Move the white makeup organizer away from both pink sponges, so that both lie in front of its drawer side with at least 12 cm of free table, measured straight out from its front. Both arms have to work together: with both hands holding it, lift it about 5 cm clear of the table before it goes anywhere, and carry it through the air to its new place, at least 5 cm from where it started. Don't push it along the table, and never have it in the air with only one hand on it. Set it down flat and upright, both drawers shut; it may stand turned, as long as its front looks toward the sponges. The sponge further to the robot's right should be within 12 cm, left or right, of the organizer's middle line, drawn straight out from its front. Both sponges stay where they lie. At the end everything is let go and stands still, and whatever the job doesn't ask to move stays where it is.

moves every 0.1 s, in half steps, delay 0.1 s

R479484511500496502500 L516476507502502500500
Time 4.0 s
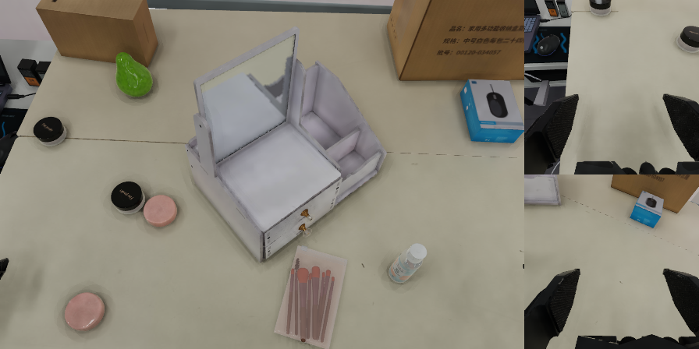C560 R599637300484545588594479528080e576616227 L395647307520555581598492482080e425611245

R459466520498492504500 L533452516
R440458529498490506500 L554430531508506500500
R434462532498490508500 L564424543512506497500
R434470532498490508500 L560432535512506497500
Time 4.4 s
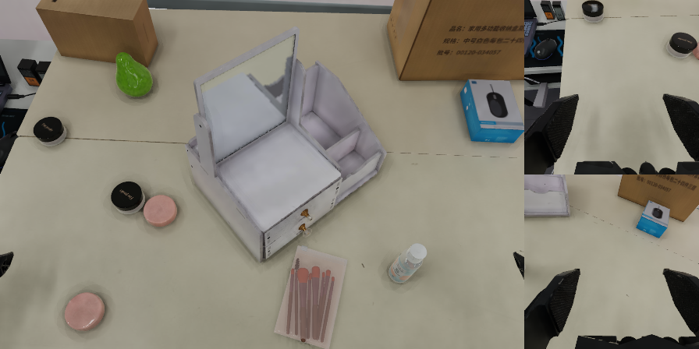C560 R593632303480545587593481531080e577615227 L400641308521556580598493480080e425612239

R434472534500490508500 L562442533510504497500
R432474534500490506500 L564448531508504498500
R432478532498490506500 L566452528508502498500
R430482534498490508500 L566458528508502498500
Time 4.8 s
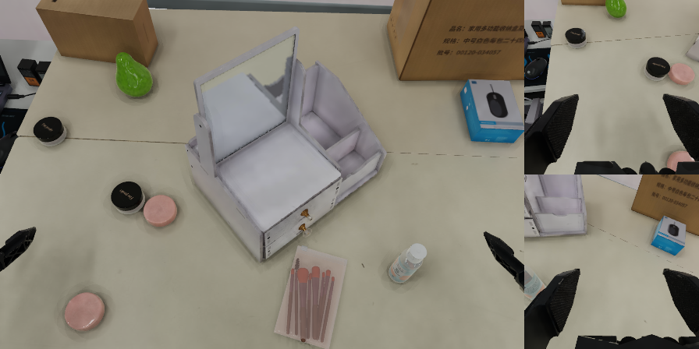C560 R580627310472544585592485537080e577615230 L413632315524552582597493476080e425613238

R430484534498490508500 L570460530508504498500
R430488532498490508500 L568464530506504500500
R430494532496490506487 L570472530504504500489
R428494534496488506487 L572478530504504500489
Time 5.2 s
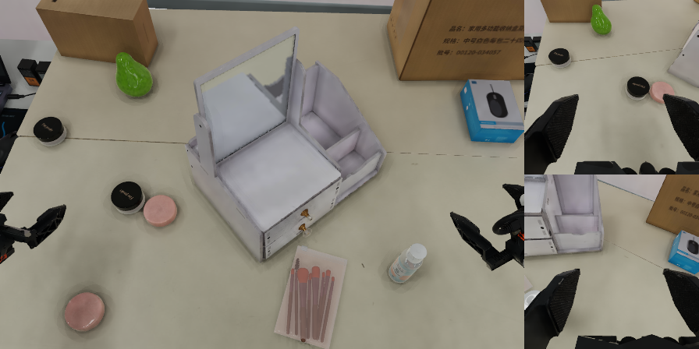C560 R568624316466543584590489543074e576615236 L425625321526549583596494473075e426614241

R430494532498490506492 L570482528504504500494
R430498532496490508488 L570486530504504500490
R426500532498490508489 L572486532504502500491
R428500532498490506494 L572488530504502500495
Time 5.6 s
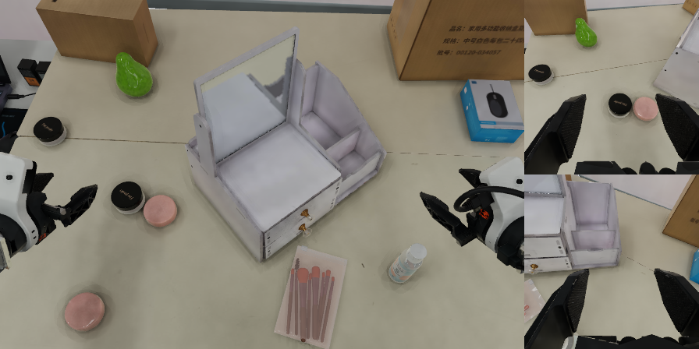C560 R556622322459542581587492548057e574616243 L438622327528547584595495470062e429617248

R428502532498490506489 L572492530504504500491
R428500534498488506490 L570496534504504500491
R432504534496490506494 L568496536504504500495
R436508534496492504489 L566498538504504502491
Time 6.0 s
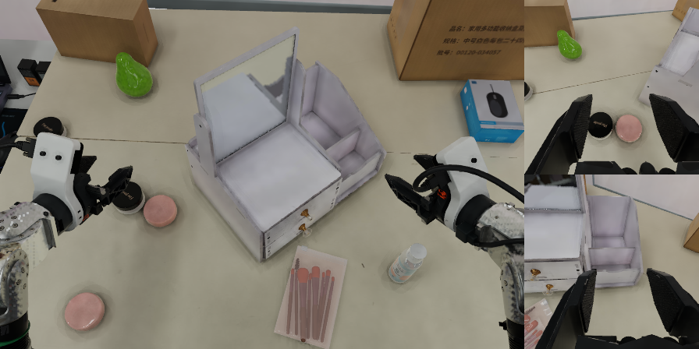C560 R545622327452540578584496553047e570617250 L450621332531545584595495468053e433619254

R438510531496492504489 L560500537504504502491
R446508529498492502494 L550504535504502502495
R455506524500494502500 L540502530
R463502522502494502500 L532500528
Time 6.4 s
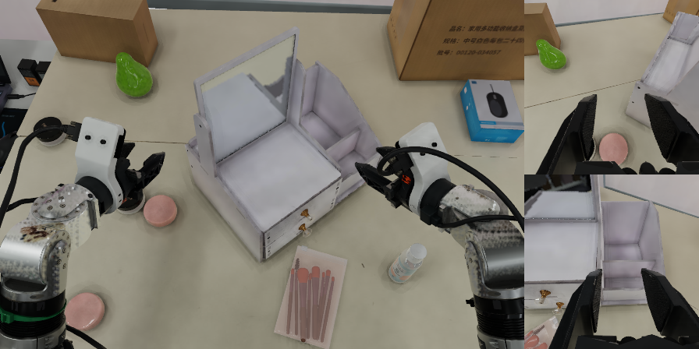C560 R534624332447540575582501558036e565618257 L462622338533544583593496465044e439620261

R469500518 L523498527
R473500516 L519498523504500500500
R475498513502496500500 L515498519
R479496511 L515496517
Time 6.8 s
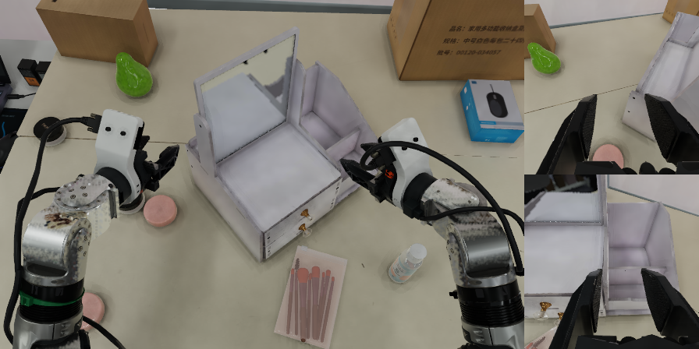C560 R530625334446540574581501559036e563618259 L465623341533544583593497465044e442620264

R479494511 L515492517
R477494511502496502500 L515492517506502498500
R477494511 L515492517
R484494509 L513492513
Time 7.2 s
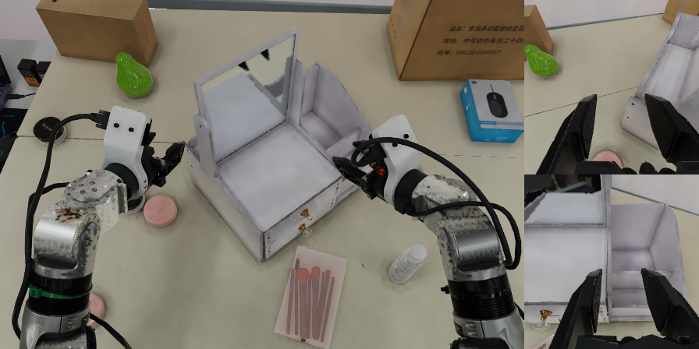C560 R528626336445540573580502560036e561618261 L466624343533544584593497464044e443620265

R488492505 L511490509
R490490505 L506488506
R490488505 L506488506
R490488505 L506486504
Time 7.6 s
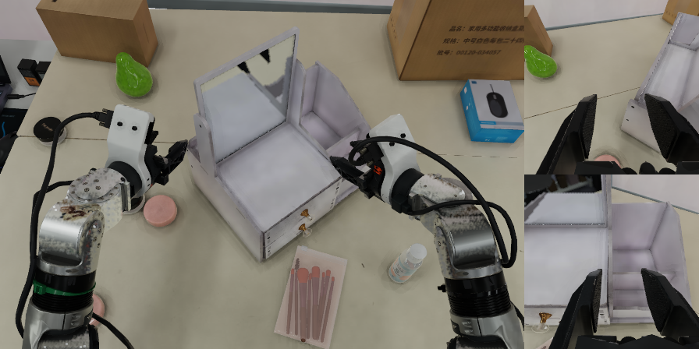C560 R527626336444540573580503560036e561618261 L467625344534543584593497464044e444620266

R490490503 L506486504
R492494502 L504490504
R494494502 L500492502
R496496500 L500496502
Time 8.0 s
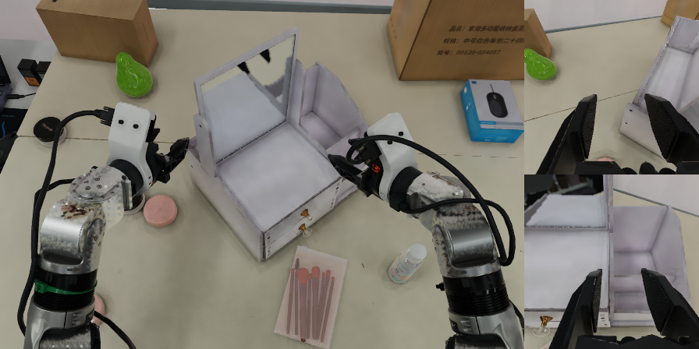C560 R526625337444540573580502560036e560618262 L468623345534542584593497464044e444620266

hold
hold
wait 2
R484510509 L516510501
R473518518 L528520504
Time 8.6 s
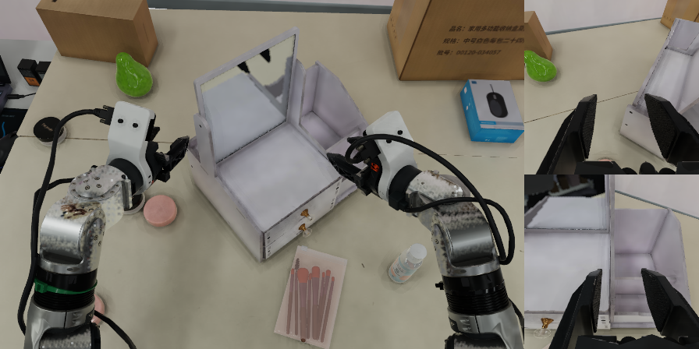C560 R525625337444539573579502561036e560618262 L468623345534541584593497464044e444620266

R475518517 L526520503
R485518519500500498500 L518522505
R487518517 L514526505
R487518517 L514526507
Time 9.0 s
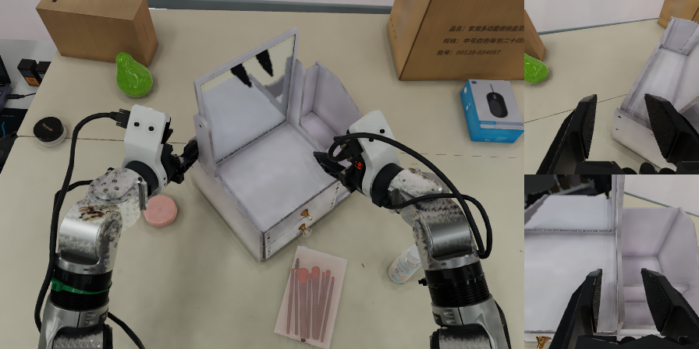C560 R521628340443539573579502561036e557619264 L473626346535541584593496463044e447622266

R489514513 L510522505
R495508510 L506516504
R494508508500500500486 L506514504498498502486
R493508510500500500486 L506516504498498502486
